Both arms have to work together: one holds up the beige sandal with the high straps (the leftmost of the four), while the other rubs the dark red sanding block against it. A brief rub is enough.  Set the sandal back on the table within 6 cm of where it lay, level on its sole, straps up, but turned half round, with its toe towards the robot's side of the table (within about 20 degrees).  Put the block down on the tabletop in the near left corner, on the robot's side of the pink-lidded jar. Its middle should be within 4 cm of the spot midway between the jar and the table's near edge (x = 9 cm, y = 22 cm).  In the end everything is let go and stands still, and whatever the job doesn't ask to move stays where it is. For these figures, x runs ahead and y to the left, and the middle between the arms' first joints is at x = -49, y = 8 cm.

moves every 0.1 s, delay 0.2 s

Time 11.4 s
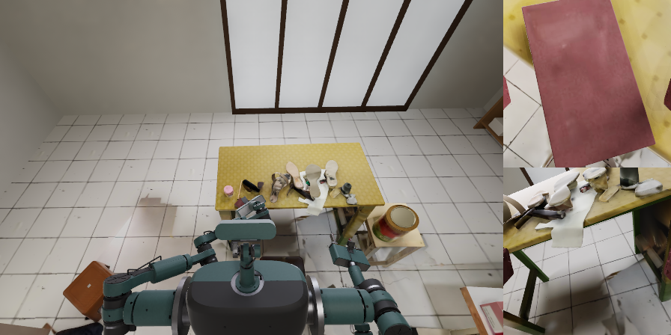C551 R595772360501537593594530487086e585761221 L480797416473584547581494558086e442737337

L504500502
L504500502
L504501502
L503500503
L504499502
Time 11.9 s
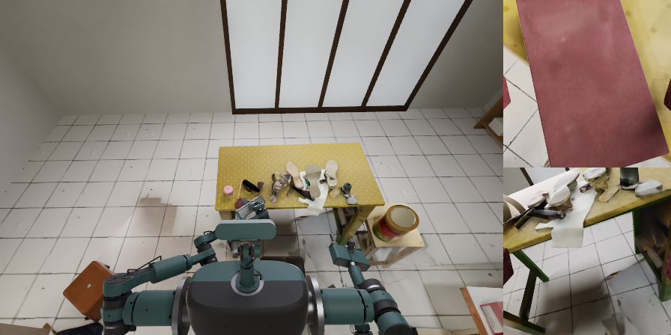C551 R595772360501537593594530487086e585761221 L480800417473584547581494558086e442737337

L504497501
L504496501
L504497501
L504497501
L504497501
L504496502
L504496501
L504497501e502502497
L504497501
L505496501
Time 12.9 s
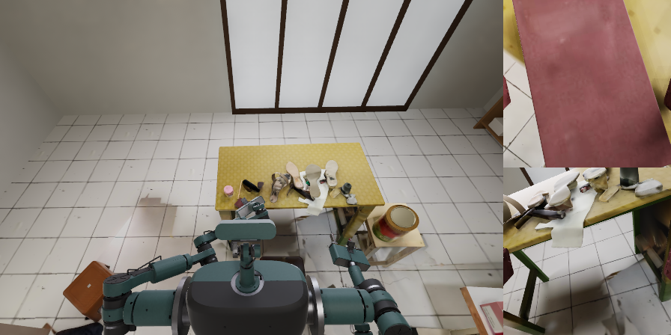C551 R595772360501537593594530487086e585761221 L479800417473584547581494558086e442737337

L504497501
L504497501
L504496501
L505496501
L504497501
L504497502501501499460
L504497501501501499460
L504496501501500499460
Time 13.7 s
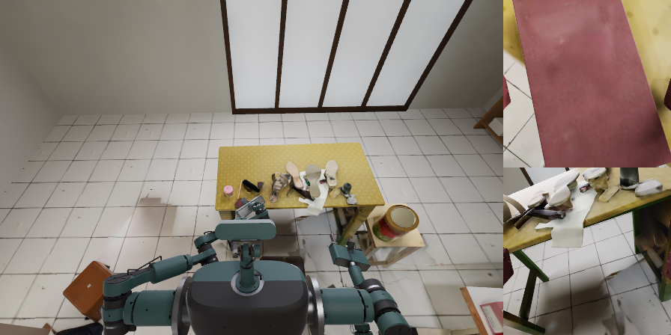C551 R595772360501537593594530487086e585761221 L480800417473584547581493558079e443737336

L504497501501500499460
L504496501501501499460
L504497501501501499460
L504497502
L504497501
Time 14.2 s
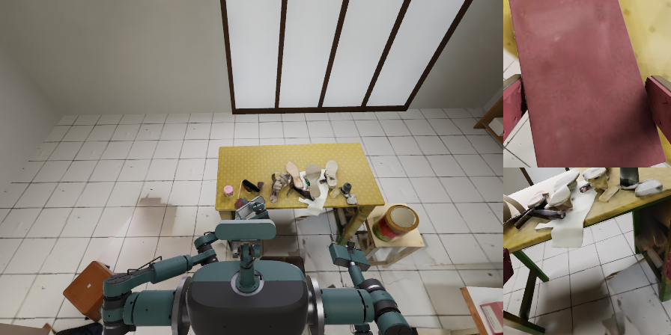C551 R595772360501537593594530487086e585761221 L480800417474584547581493558061e443737336

L504496501
L504497501
L504497501
L504496501
L504496501
L504497501
L504497501
L504496502
L502498501
L502499500
hold
L501498501
L501499501
hold
L502499500
L502498500
L502498500
L501499500
L500494501
L500488501
L500486501
L500486501500505496490
L500485501501509493490
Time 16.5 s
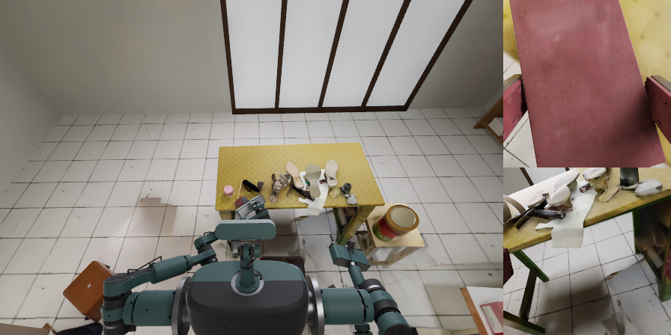C551 R595772360501537593594530487086e585761221 L480797417474584548581492558061e442739336

L498490499501508494490
L499489500501509493490
L498487501501510493490e486522492
L497489501501509493490e489518492
L497489500501508493490
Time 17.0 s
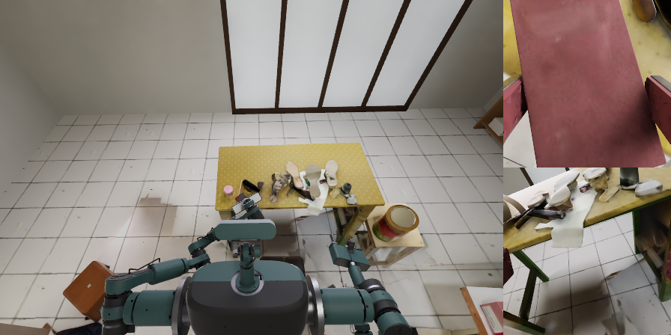C551 R595772360501537593594530487086e585761221 L480789418492585553588481544061e434749334

L497487501501509493490
L497488501501509493490
L496488502501509493490
L496488502502510493490
L496488501502509493490
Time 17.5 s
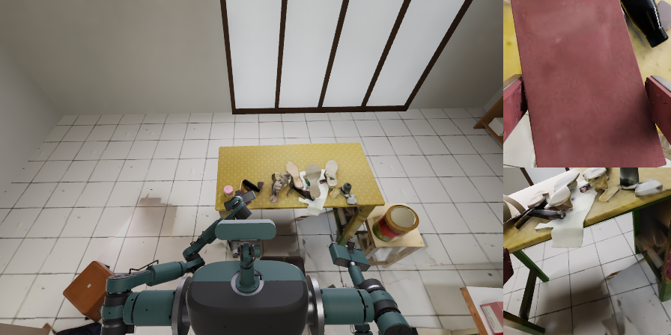C551 R595772360501537593594530487086e585761221 L479782419511584554591470528060e426756332

L495489501501509493490
L495487502501510492490
L495488502501509493490
L495488502501509493490
L495487502501509493490
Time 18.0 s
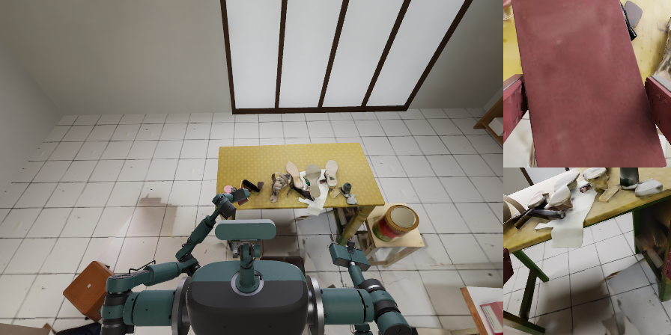C551 R595772360501537593594530487086e585761221 L476777419532580551590457511060e418760332

L495488502501509493490
L494488502501509493490
L493488503502509493490
L494487503502509493490
L494488502501509493490e492498504
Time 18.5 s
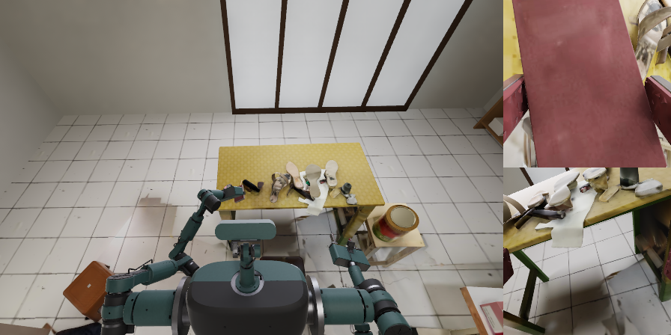C551 R595772360501537593594530487086e585761221 L473771420550573546584446495060e411761334

L493487503501510493490e492496505
L494488503501509493490
L493488503501509493490
L493488502501509493490
L493487503501509493490
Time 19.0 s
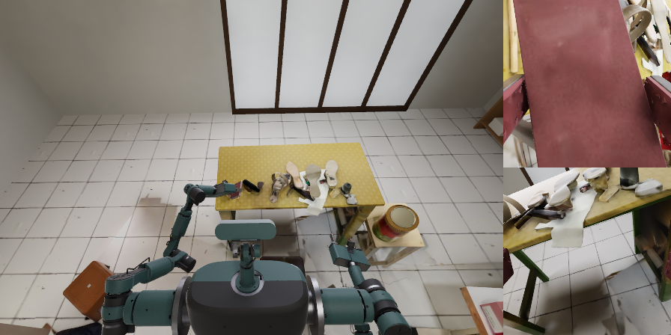C551 R595772360501537593594530487086e585761221 L470765421567565537574436479060e405760337

L493488503502509493490
L492487504502509492490
L493488503501509493490
L496486504501510492490
L499484505502512490490
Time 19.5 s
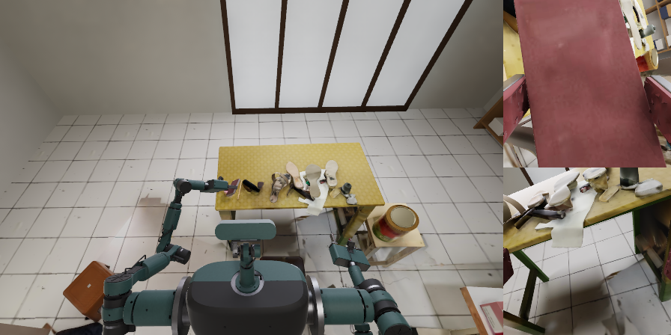C551 R595772360501537593594530487086e585761221 L466759423580554525560428466060e398756341

L500488504501508494490
L500494502500503498490
L500498500
hold
hold
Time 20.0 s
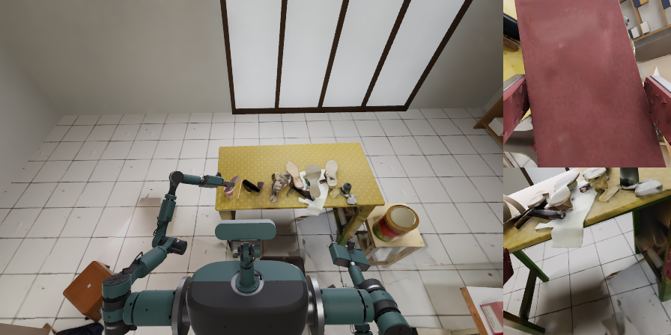C551 R595772360501537593594530487086e584762222 L464755425588546515547423457060e395750346

hold
R497505503499500501500e498503504
R488516510496500502500e492513515
R477529520493501503500e485523529
R464535531491501504500e479530543
R453534539489500504500e474532556
R446526544489499503500e471529565
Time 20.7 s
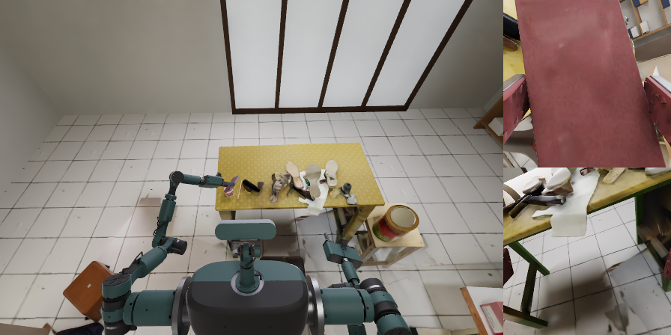C551 R588781366500544590593532484086e580767231 L464755424588545515547423457060e395750346

R443515546490499501500e470522569
R444502544492499499500e471514569
R449491540494499498500e474507565
R458484533495500497500e477501557
R470482524497501496500e482497544
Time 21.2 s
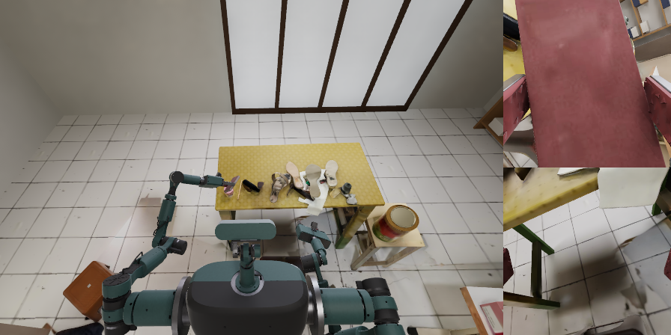C551 R560791388498560580593531479086e566779263 L464755424588545515547423457060e395750346

R483487514499501497500e489497525
R494495505e496499509
R499498501
hold
hold
